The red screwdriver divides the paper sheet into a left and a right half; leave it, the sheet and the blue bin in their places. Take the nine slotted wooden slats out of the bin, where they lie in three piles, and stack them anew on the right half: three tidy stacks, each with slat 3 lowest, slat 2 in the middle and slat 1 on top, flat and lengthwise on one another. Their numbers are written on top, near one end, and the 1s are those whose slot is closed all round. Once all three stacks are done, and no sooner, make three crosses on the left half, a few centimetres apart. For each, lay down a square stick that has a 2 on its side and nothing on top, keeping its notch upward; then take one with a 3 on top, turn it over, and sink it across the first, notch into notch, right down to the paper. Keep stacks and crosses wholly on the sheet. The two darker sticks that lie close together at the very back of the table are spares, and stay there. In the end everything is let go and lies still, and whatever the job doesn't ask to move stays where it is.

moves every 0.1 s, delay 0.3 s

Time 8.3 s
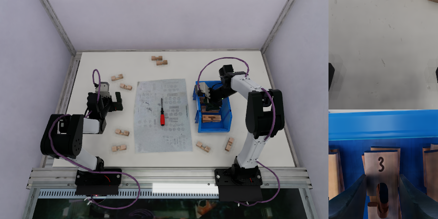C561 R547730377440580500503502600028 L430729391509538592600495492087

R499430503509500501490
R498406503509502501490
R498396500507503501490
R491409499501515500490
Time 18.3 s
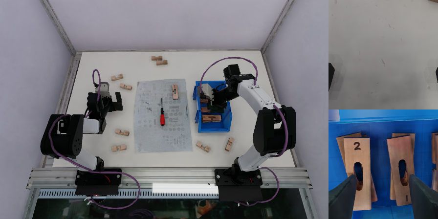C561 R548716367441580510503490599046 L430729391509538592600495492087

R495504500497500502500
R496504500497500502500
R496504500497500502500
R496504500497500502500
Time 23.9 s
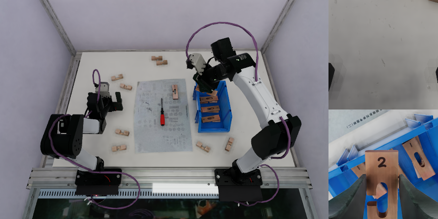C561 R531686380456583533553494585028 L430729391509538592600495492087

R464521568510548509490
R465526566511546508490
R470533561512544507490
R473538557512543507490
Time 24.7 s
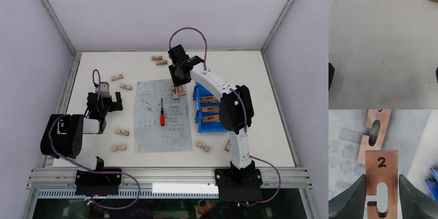C561 R512719405491586549597497522028 L430729391509538592600495492087

R497508524512510504490
R498507519511507502490
R499503516509505501490
R499499515508504501490
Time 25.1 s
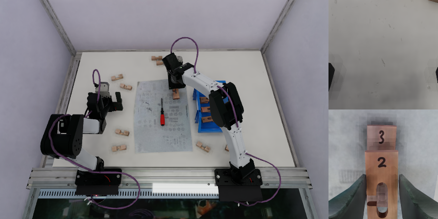C561 R510729410498584553600499506028 L430729391509538592600495492087

R499495514508503501490
R500493514508503500490
R500494513507502500490
R501493512507502500490
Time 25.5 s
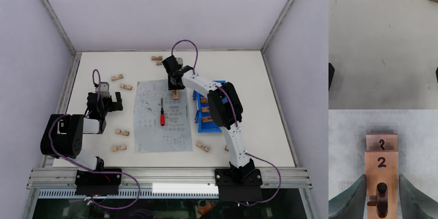C561 R510732411498584555600500504028 L430729391509538592600495492087

R500494511506502500490
R501496508504502500490
R501496504
R500498502
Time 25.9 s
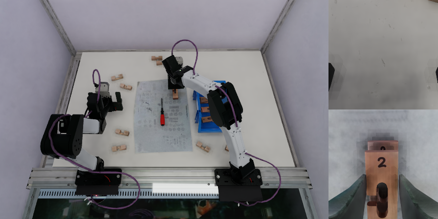C561 R510731412498582558600500503028 L430729391509538592600495492087

hold
hold
hold
R500502499
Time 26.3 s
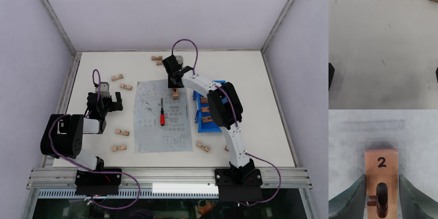C561 R510731414499580560600500501028 L430729391509538592600495492087

R500506499499499499490
R500507499
R501509498498499499490
R501508498
R501507498
R500506498498499499519
R500505498499499499519
R500504498499499499519
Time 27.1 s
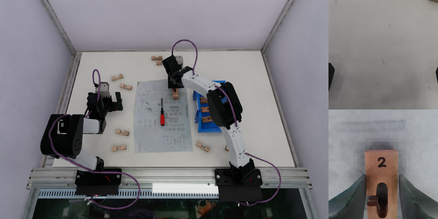C561 R510732414500580560600500501028 L430729391509538592600495492087

R500503498
R500494499500499500500
R499484501502500502500
R500462500505495503500
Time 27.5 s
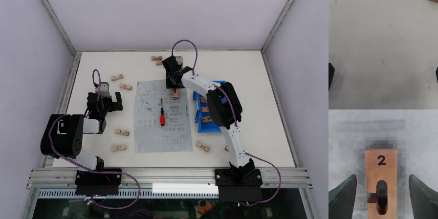C561 R510732414500580560600500501046 L430729391509538592600495492087

R500440500507491504500
R506422494507478502500
R511407487506466500500
R524412477504457497500
R536427468501452494500
R543448458498449491500
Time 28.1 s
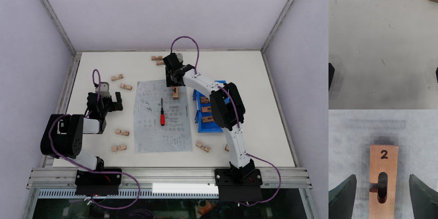C561 R509719413491577563599500514046 L430729391509538592600495492087

R544463450496447489500
R543474445495444490500
R542479441496442491500
R541489439496440494500
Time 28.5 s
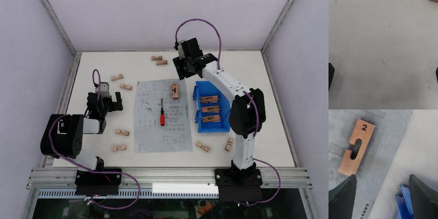C561 R523699407473577557586493551046 L430729391509538592600495492087

R540498438497439497500
R533513440497439500500
R528524443497439502500
R516538452498446504500
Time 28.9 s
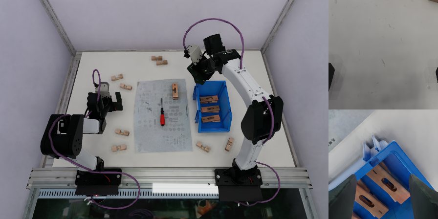C561 R536696396460583540557489581046 L430729391509538592600495492087

R506546460499452506500
R497547472499467507500
R492542482499479508500
R491523491500488508500
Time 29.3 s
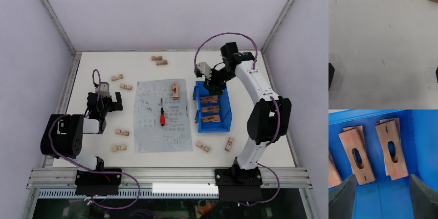C561 R549707383450586511506491599046 L430729391509538592600495492087

R491506497502494508500
R491496499501496508500
R492495496499498508500
R492496493498498508500
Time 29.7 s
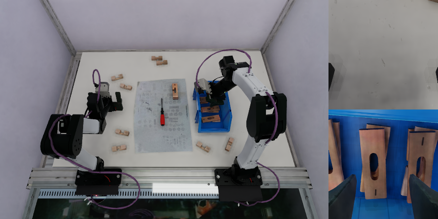C561 R549719379449586502490492599046 L430729391509538592600495492087

R493496493497499507500
R493496493497499507500
R495497493497499505500
R496498493498499503500
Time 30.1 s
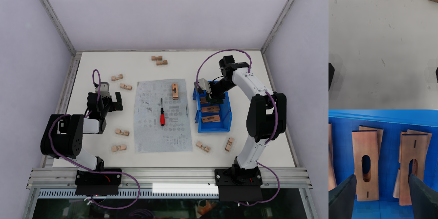C561 R549719380447585502489490599046 L430729391509538592600495492087

R498499494
R500500496
R500499498
hold
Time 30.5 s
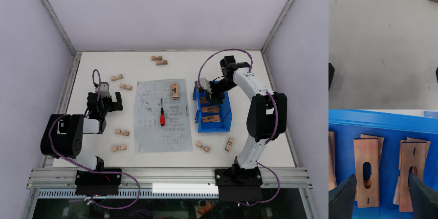C561 R547718379443582501488491599046 L430729391509538592600495492087

hold
hold
hold
hold
